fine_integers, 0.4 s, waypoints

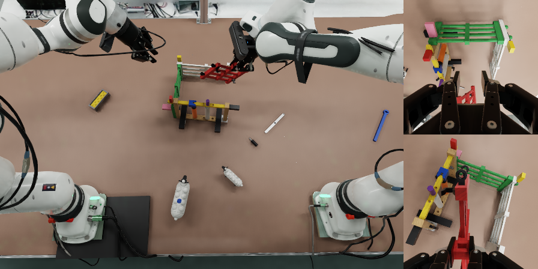R 477 -100 277, 3 40 -92, 97 22 13, 22. L 520 210 286, -6 -51 -86, 99 -12 0, 36. Camera -85 30 1055, 34 0 -94, -1 -100 0
47653,-9987,27717,-17618,-22678,-5012,2215,51991,21005,28605,20430,18056,-5658,3573

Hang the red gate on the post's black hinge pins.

48523,-11813,25167,-13578,-27920,-4233,0,52126,20896,28525,20447,18020,-5709,3584
